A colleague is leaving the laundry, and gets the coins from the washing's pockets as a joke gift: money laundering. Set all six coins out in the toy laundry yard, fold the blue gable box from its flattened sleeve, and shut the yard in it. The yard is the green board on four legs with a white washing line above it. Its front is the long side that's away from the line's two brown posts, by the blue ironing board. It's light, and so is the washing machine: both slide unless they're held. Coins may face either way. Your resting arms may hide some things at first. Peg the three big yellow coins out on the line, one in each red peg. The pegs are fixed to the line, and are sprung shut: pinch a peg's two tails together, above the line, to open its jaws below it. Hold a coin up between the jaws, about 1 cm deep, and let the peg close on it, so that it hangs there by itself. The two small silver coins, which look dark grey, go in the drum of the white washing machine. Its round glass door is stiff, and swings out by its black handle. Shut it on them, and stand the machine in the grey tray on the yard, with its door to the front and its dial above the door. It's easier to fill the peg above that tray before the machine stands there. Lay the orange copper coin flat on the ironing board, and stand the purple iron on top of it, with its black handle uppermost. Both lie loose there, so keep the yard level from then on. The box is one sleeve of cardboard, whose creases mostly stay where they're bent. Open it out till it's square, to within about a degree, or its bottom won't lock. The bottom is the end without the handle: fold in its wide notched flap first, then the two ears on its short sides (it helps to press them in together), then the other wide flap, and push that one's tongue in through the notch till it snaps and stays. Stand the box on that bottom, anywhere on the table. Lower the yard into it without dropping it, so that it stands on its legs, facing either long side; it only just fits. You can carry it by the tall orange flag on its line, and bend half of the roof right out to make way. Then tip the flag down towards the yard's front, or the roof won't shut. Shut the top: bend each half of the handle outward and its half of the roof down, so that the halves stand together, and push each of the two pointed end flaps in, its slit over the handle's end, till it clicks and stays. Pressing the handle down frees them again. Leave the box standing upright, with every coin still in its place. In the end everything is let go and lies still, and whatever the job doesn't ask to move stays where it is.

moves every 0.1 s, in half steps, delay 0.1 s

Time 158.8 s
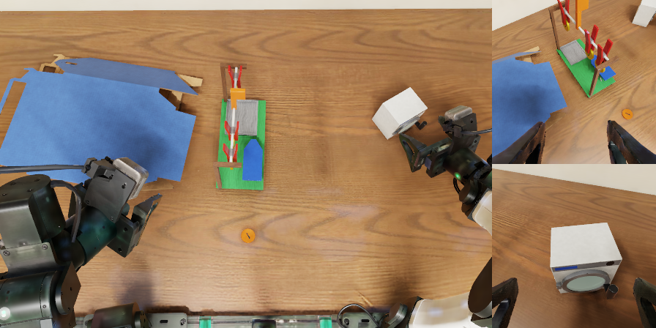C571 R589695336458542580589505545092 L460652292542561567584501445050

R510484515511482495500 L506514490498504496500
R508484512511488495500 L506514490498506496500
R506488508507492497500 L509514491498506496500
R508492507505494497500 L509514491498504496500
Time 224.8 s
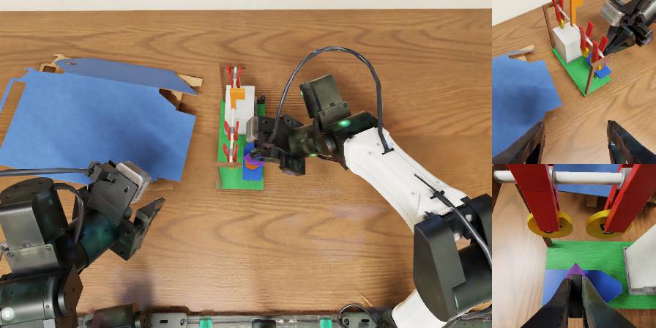C571 R502692319426567502502500600010 L461654291545561565583499444050

R491518500
R495522498
R497524499
R498526501
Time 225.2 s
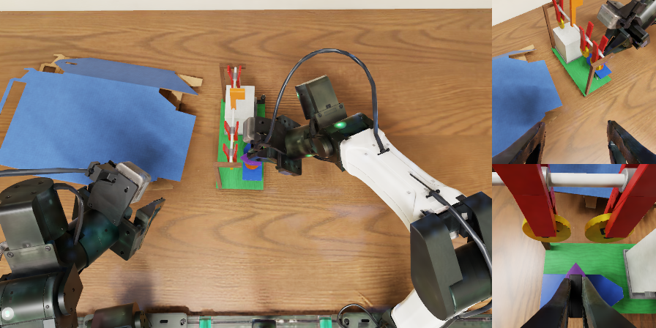C571 R501693319426567502503500600010 L461654291545561565583499444050

R500526500
R502520499
R502514499
R500510500
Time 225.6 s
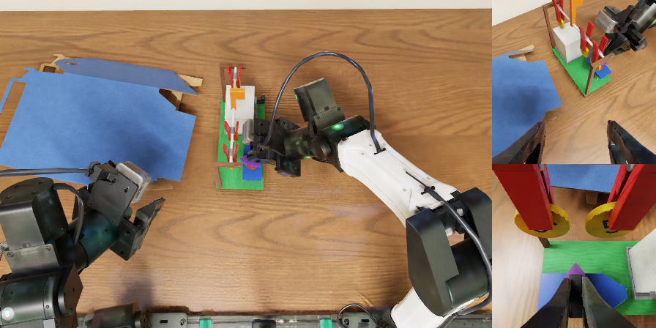C571 R501695319426567502503500600010 L461654291545561565583499444050

R500510500
R500510500
R500510500
R500510500
R500510500
R500510500
R500510500
R500508500
hold
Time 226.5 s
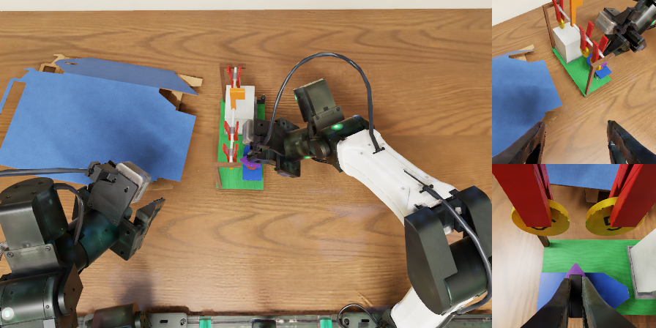C571 R501696319426567501503501600010 L461654291545561565583499444050

hold
hold
hold
R500500500500500500533
R500500500500500500533
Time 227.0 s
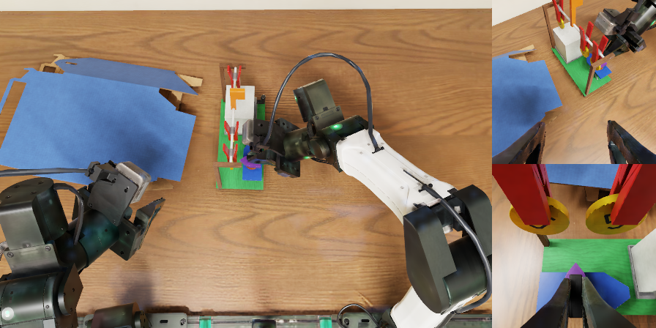C571 R501697319426567501503501600017 L461654291545561565583499444050

R500500500500500500517
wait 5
R513488500
R528478498
R548456504
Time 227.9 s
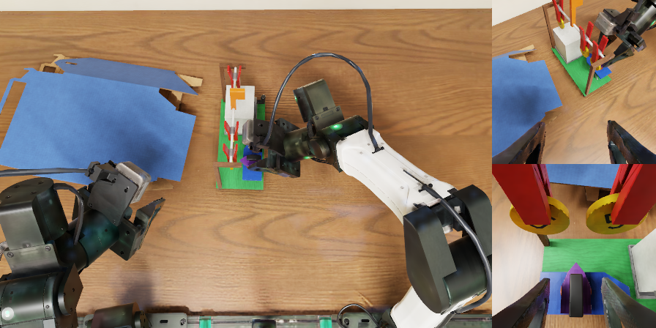C571 R501697319427568500503503600041 L461654291545561565583499444050

R564432514505498502500
R574396534512498507500
R571370548521494512500
R552356559524494513500
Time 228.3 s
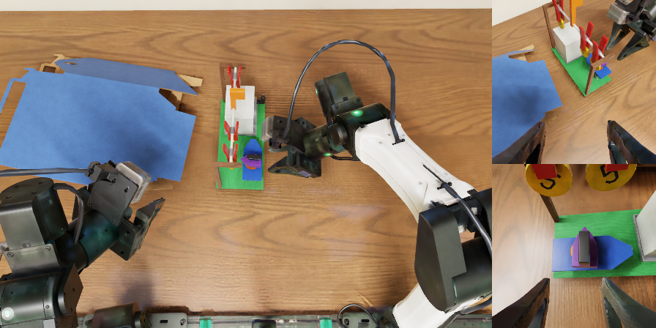C571 R512693318430571495506512599041 L461654291545561565583499444050

R536352567526492512500
R512358572522492514500
R498376574516494515500
R473408564510496526500
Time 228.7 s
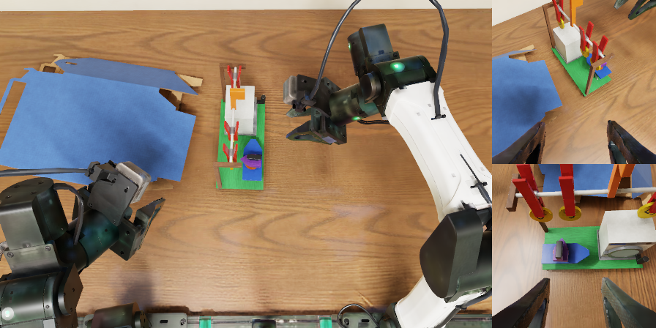C571 R518671328428569499504505600041 L461654291545561565583499444050

R453424551509498538500
R455444530505498538500
R463454515499500531500
R470462507497500526500
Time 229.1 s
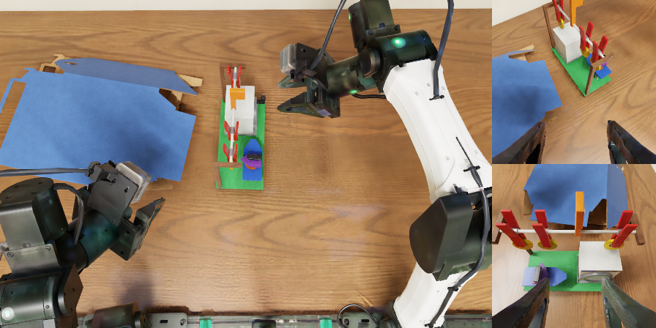C571 R513664337420559503503500600041 L461654291545561565583499444050

R474468501497498521500
R474476497494498520500
R476480496495498518500
R477486493492498517500
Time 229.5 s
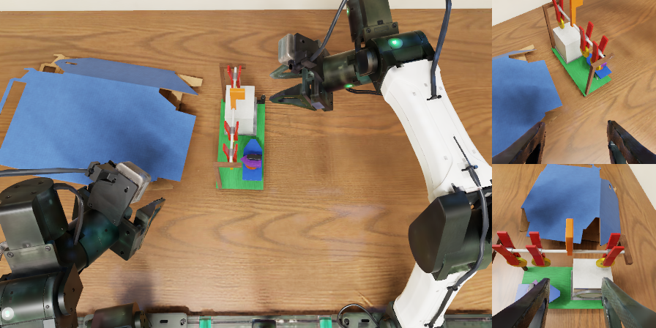C571 R509660339414552504503498600041 L461654291545561565583499444050

R483486492493498512500
R490488489492498511500
R494488492494498507500
R497490493496498506500
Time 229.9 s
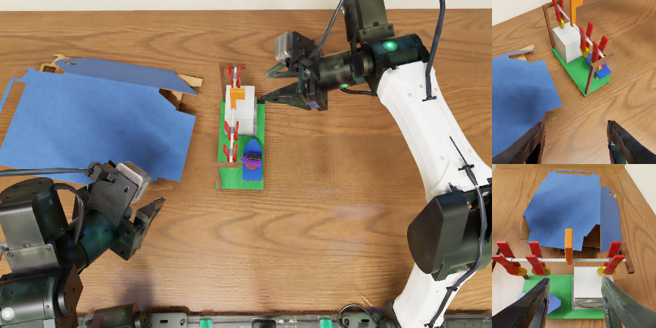C571 R507659339413548503503500600041 L461654291545561565583499444050

R497490493496498506500
R497490493496498506500
R497490493498498505500
R497492493498498505500
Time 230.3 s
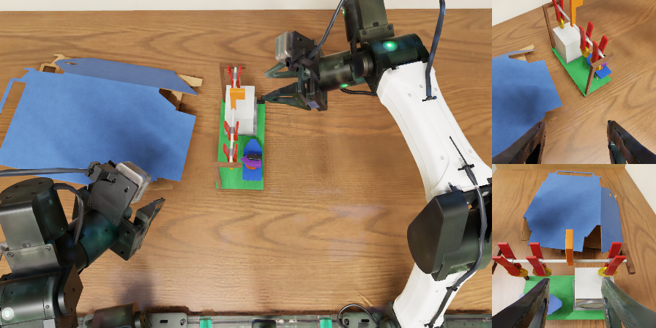C571 R507659339412548503504500600041 L461654291545561565583499444050

R497492493498498505500
R497490493498498505500
R497490493498498505500
R497490493498498505500
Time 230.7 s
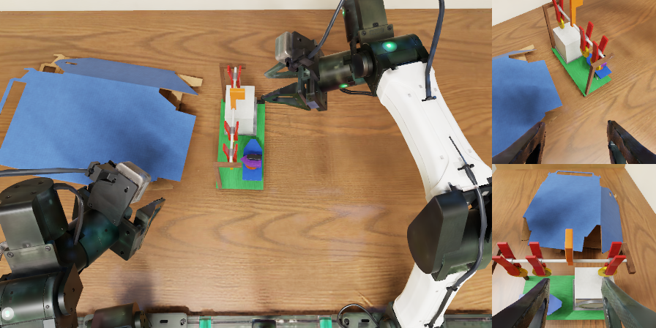C571 R507660339412548503504500600041 L461654291545561565583499444050

R497490493498498505500
R497490493
R498490492
R498490492
R499490494
R500490496
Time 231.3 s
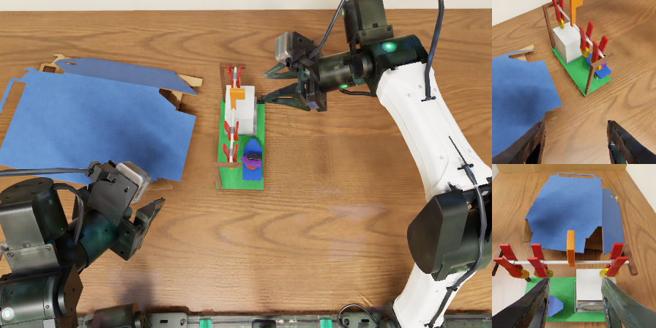C571 R507659339412547502503501600041 L461654291545561565583499444050

R498490496
R500490496
R501490497
R500490496
R501490497
R501490497
R499490498
R499490498
R480502496
R463512496
R462516489
R469512490
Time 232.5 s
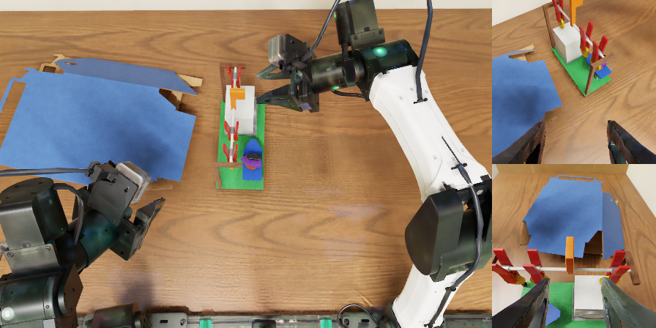C571 R503661339411545501501500600042 L461654291545561565583499444050

R477510498
R480508500
R484508499498504496500
R487508502498504496500
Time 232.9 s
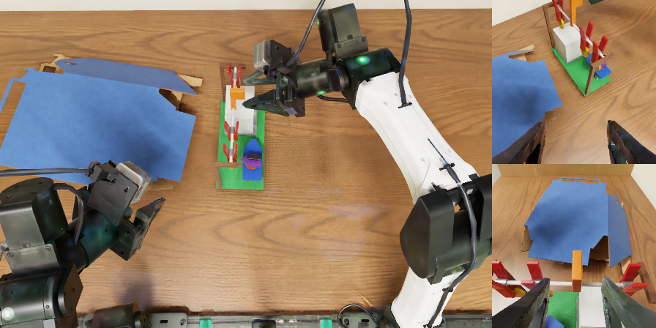C571 R497663338410544500501501600042 L461654291545561565583499444050

R488508503500504496500
R488508503500504496500
R488510503499504494500
R489512505497504495500
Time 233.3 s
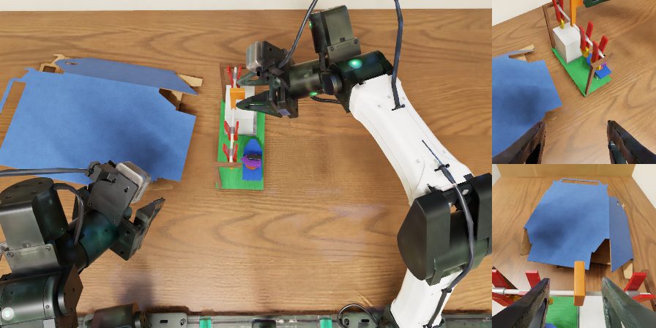C571 R495663337410544500501501600042 L461654291545561565583499444050

R493512508500504496500
R497510508
R502512508498504496500
R503514507497504495500
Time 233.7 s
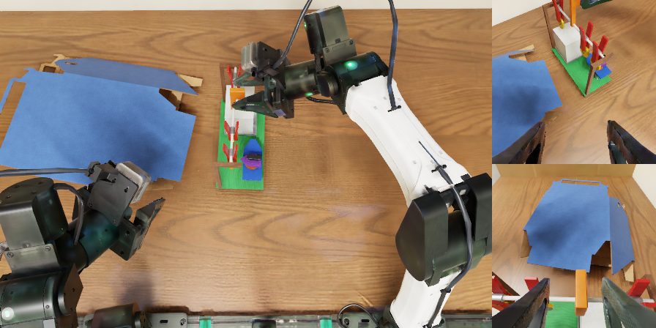C571 R493663337410544500501501600042 L461654291545561565583499444050

R503512505498504496500
R502512508
R503512505
R503510505
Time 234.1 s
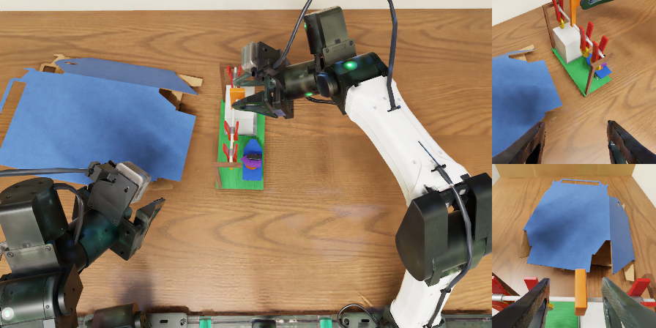C571 R493663337410544500501501600042 L461654291545561565583499444050

R503510505
R503510505
R503510505
R503510505
R503510505
R503510505
R503510505
R502508504
R502506504
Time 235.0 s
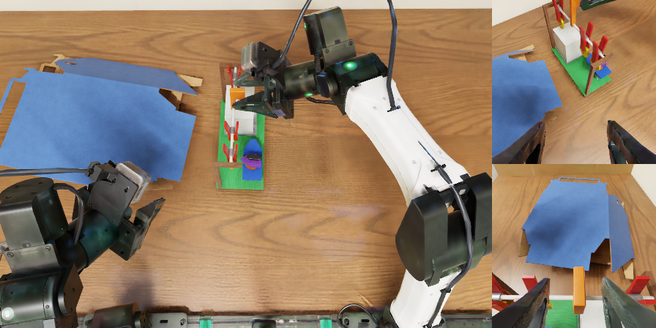C571 R493664338411545501502501600042 L461654291545561565583499444050

R501504502
hold
hold
hold
R500500500499500498460
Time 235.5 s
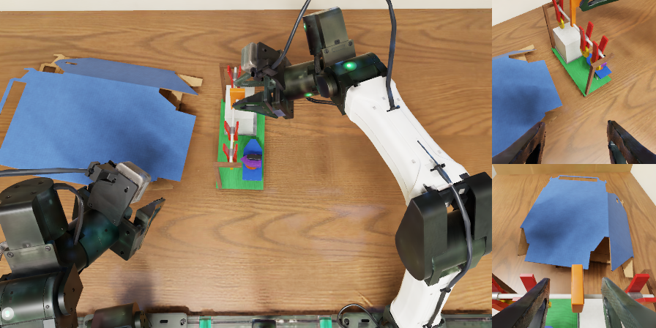C571 R493665338411545502503501600042 L461654291545561565583499444050

R500500500499500498460
R501500502500500500483
R500498500500500500493
R500498500500500500493
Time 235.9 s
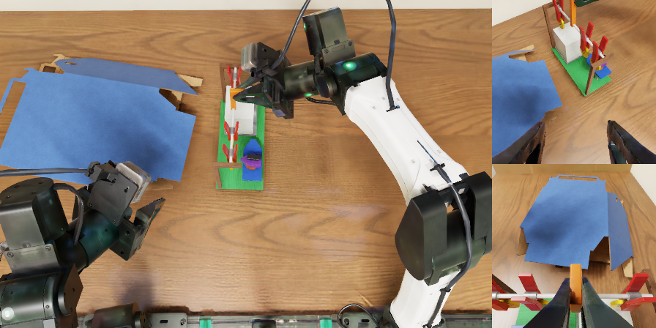C571 R493665338411546502503501600008 L461654291545561565583499444050

R500500500500500500493
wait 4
R500480500
R500460500
R501438502
R502418504
R525416506507508506493
R548412508511514508493
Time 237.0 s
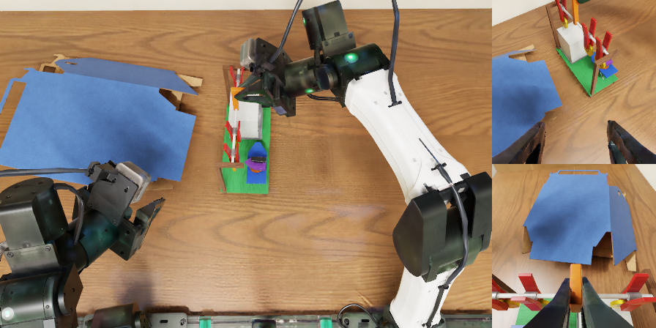C571 R494663338413550501504506600008 L461654291545561565583499444050

R571416504513522509493
R594416502514528511493
R573418496514522511493
R570422493514520511493
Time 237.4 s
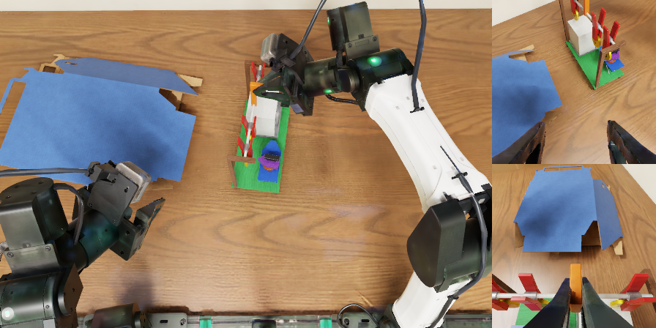C571 R505662340415551511517507598008 L461654291545561565583499444050

R572426493514520511493
R557428489514514511493
R566426495516518510493
R573426494518520509493
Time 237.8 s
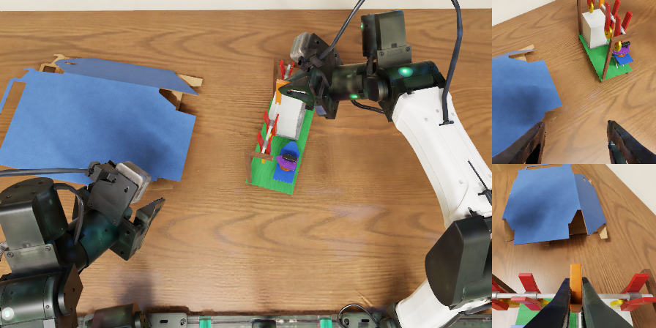C571 R515662341417551521528507596008 L461654291545561565583499444050

R560428491516516510493
R564426494515520508493
R570428493518520509493
R557430490515516508493
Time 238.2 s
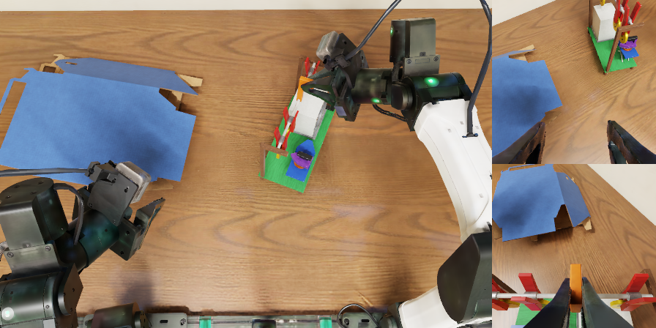C571 R526661341420551531539507592008 L461654291545561565583499444050

R564432494517518508493
R568432494519520507493
R556434491517516508493
R564432494516518506493
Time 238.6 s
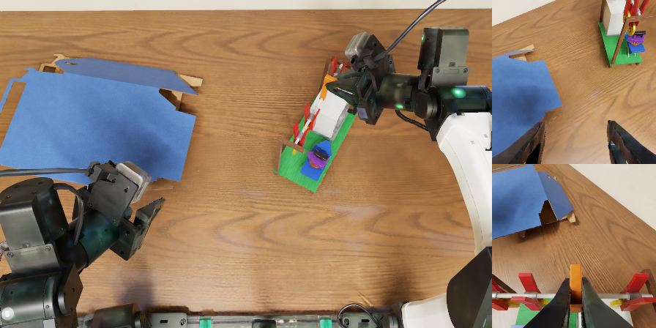C571 R537661342424551541550507586008 L461654291545561565583499444050

R570434493518520505493
R557436493518516505493
R561436493518518505493
R568434494518520505493
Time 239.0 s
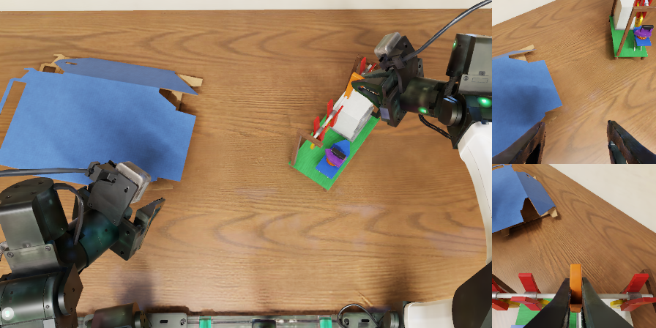C571 R547660343430551549560506579008 L461654291545561565583499444050

R556436491518516505493
R561434493519518502493
R565436493519520502493
R554436492519516502493
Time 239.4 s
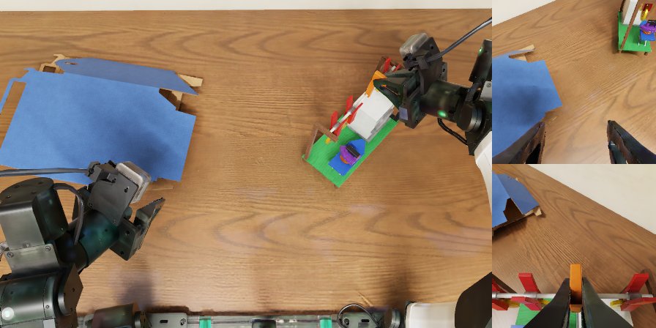C571 R558660343436551557569507572008 L461654291545561565583499444050

R562438495518518500493
R566438495518520500493
R555438494518516500493
R561438493518518500493
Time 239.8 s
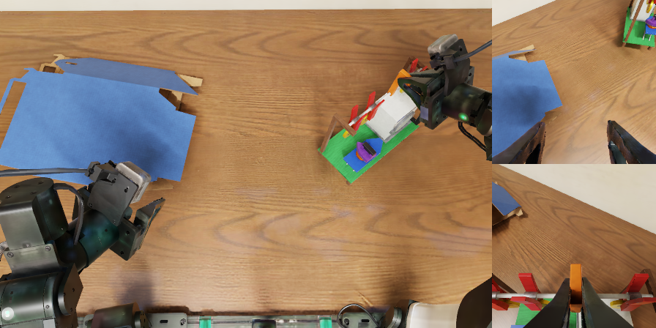C571 R569660344443551565578507563008 L461654291545561565583499444050

R565436493518520500493
R554436492518516500493
R559436494519518498493
R566436495519520498493
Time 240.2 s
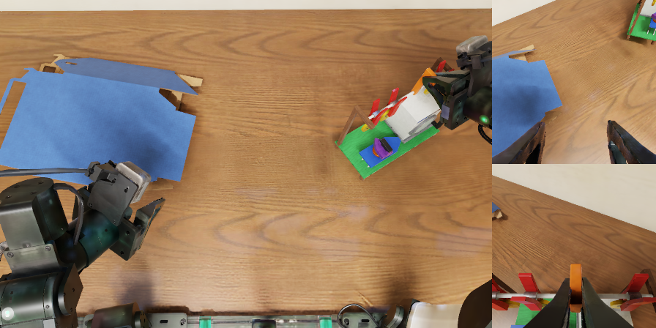C571 R579660345451551571584507553008 L461654291545561565583499444050

R555436494519516498493
R562440495516520497493
R569442496514522498493
R556442496516518497493
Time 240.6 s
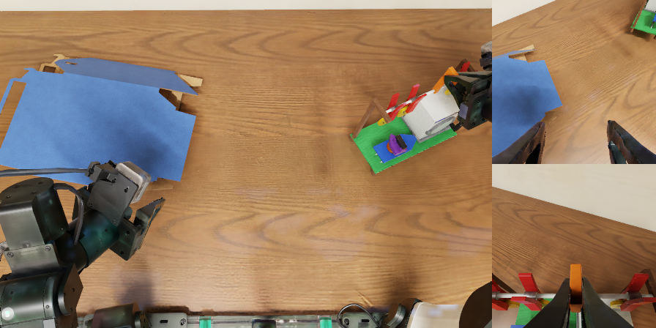C571 R589660345460550577590506543008 L461654291545561565583499444050

R566444500516520497493
R572444502516522497493
R560448500514518498493
R568452503512520497493
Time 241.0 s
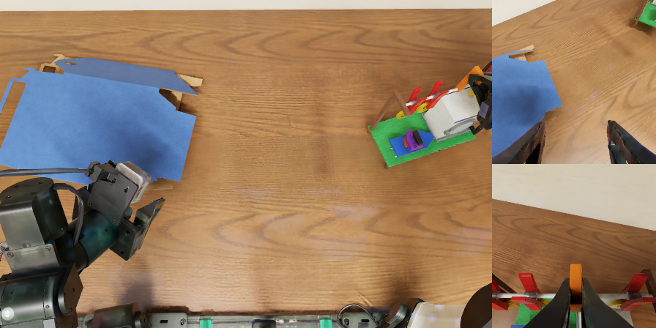C571 R600659344470549582595505532008 L461654291545561565583499444050

R576450506512522497493
R565444507514518496493
R576434511516522492493
R577424512519522489493
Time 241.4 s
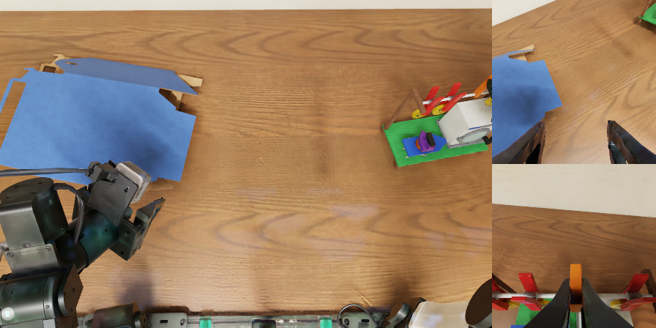C571 R610662344478551583597508521008 L461654291545561565583499444050

R570422511519518489493
R566426509517518490493
R559428508516516492493
R555426509518514491493
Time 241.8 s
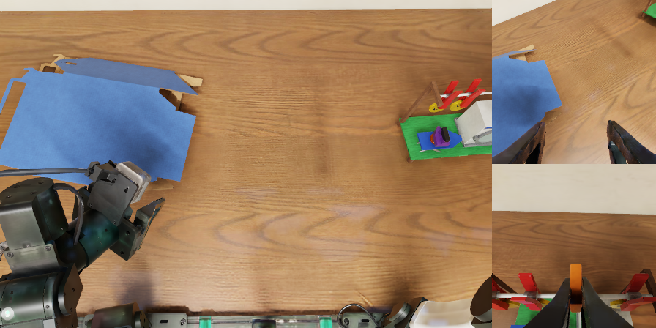C571 R619662345487551585599507511008 L461654291545561565583499444050

R551424509517512490493
R544424508517510490493
R537422507517508490493
R529428506517506490493
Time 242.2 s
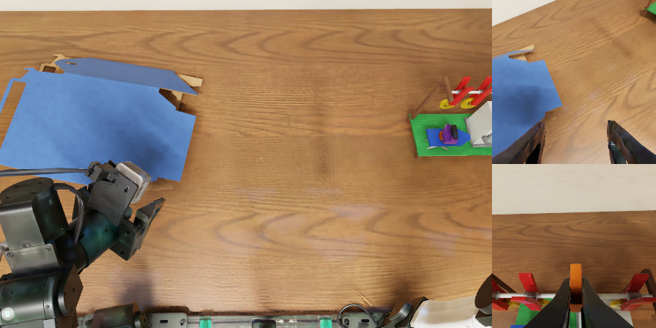C571 R624662345492552585600508504008 L461654291545561565583499444050

R526434508519504489493
R523440507519504489493
R521448503515504490493
R517456499512502492493
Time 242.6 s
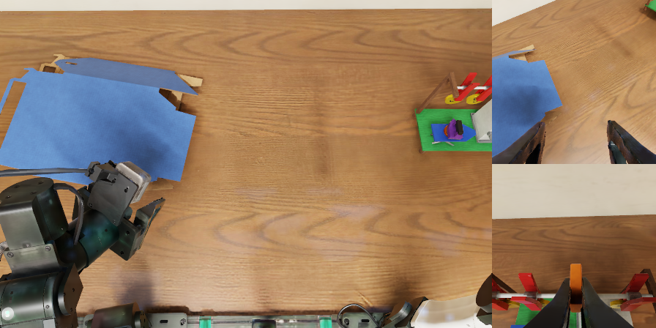C571 R627661346495549587600506502008 L461654291545561565583499444050

R514458498510502493493
R514458498510502493493
R513454498512500492493
R512454497512500492493
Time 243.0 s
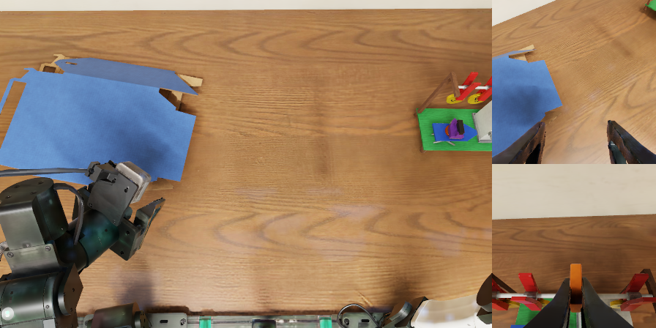C571 R627661346496550587600506501008 L461654291545561565583499444050

R510454498512500492493
R510454498512500492493
R510454498512500492493
R510454498512500492493
R510454498512500492493
R508456498511500495493
R502460499509498496493
R498460501509498496493
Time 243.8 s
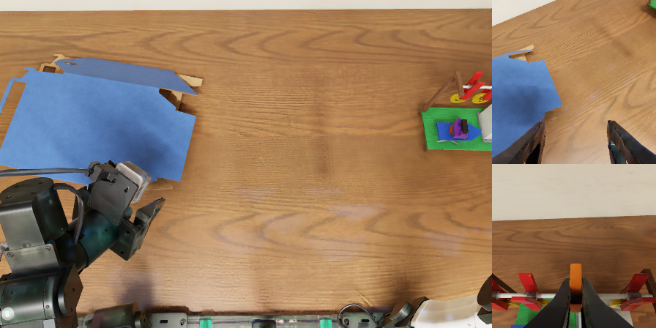C571 R629661346498549587600505500008 L461654291545561565583499444050

R496462502509496496493
R496462502509496496493
R495460503509496496493
R495460503509496496493
R495460503509496496493
R495462503509496496493
R495460503509496496493
R496462502509498496493
R496462502508498494493
R496462502508498494493
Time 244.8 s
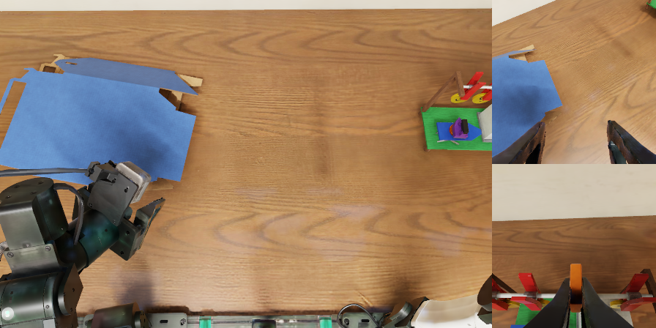C571 R629661346497548588600505500008 L461654291545561565583499444050

R496464502507498497493
R496464502507498497493
R496464502507498497493
R496474502508498494493
R496482502510498493493
R496496500510498493493
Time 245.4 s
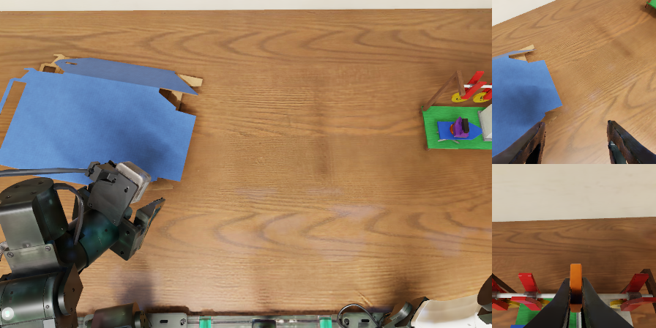C571 R630660346498547588600503500008 L461654291545561565583499444050

R491516495505498497493
R487532491
R489530492
R490522494503498501493
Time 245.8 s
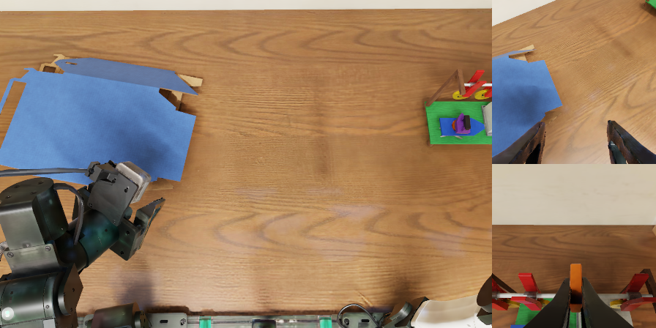C571 R630661347499544590600500501008 L461654291545561565583499444050

R491520495
R490522494
R492522493
R493522494
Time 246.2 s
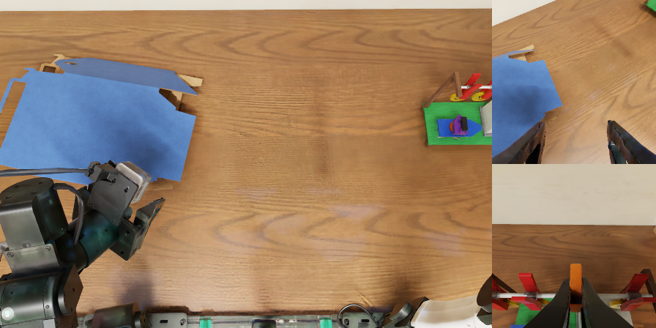C571 R630663347499542591600500501008 L461654291545561565583499444050

R493522494
R493520494
R495520494
R495520494
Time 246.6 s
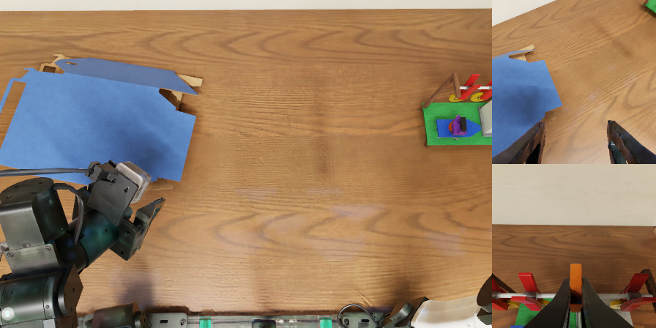C571 R629664347499541591600499501008 L461654291545561565583499444050

R495518494
R493520494
R495520494
R495520494
R493518494
R495518494
R493520494
R495518494
R495518494
R495518494
R493518494
R493518494
R493518494
R493518494
R493518494
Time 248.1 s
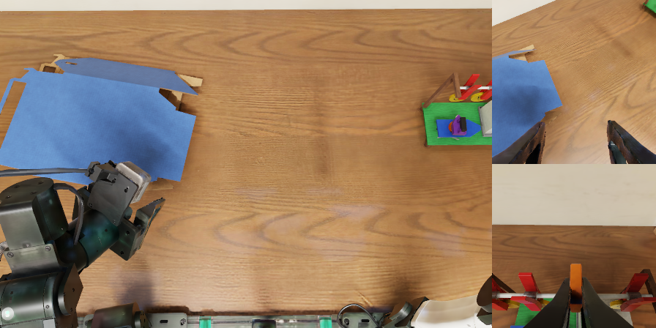C571 R629664347499541591600499501008 L461654291545561565583499444050

R493518494
R494518496
R496516495
R496514497
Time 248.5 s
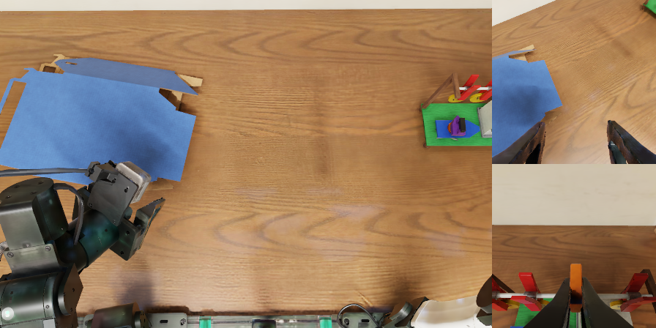C571 R629664346499541591600500501008 L461654291545561565583499444050

R496514497
R496514497
R496514497
R496514497496500500537
R496514497496500500537
R497512499496500500523
R499510498
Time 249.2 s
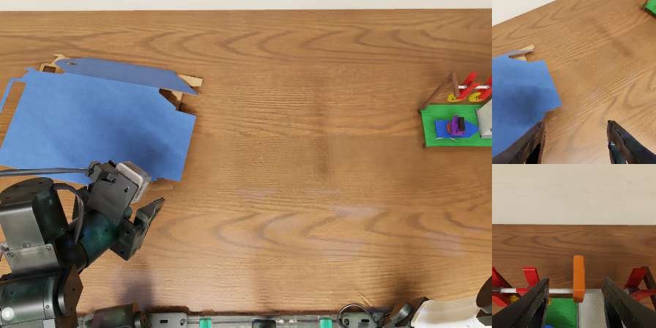C571 R629664346498541591600500502043 L461654291545561565583499444050

R502510499
R502510499
R502510499
R502510499
R502496472
R504484447
R507474426
R508474419
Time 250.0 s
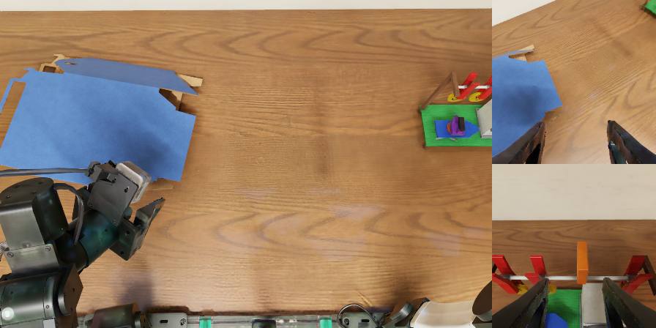C571 R628663341498543590600502501043 L461654291545561565583499444050

R503490432
R493508435499496498500
R484520430500494500500
R478526422498492501500
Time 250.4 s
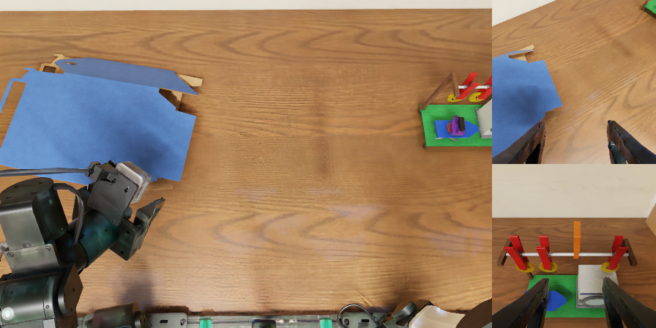C571 R628660328499541591600500501043 L461654291545561565583499444050

R456520445499486498500
R433514470501480497500
R416514487501476497500
R439514493498482501500
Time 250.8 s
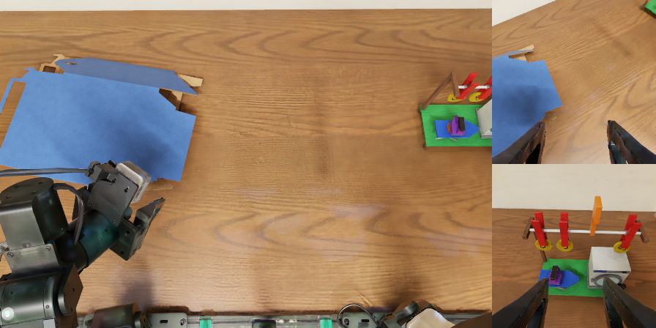C571 R620662318493541591600500507043 L461654291545561565583499444050

R434516500498482501500
R428518501496480502500
R412518502496478502500
R437514503497484499500
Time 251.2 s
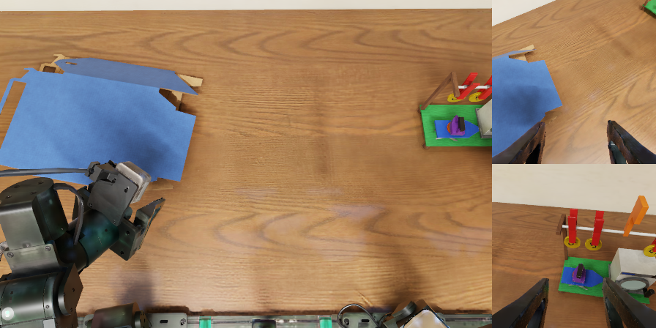C571 R609663317485541590599500516043 L461654291545561565583499444050

R436516501496484502500
R428520501495482503500
R414522501495480503500
R438518500496486502500
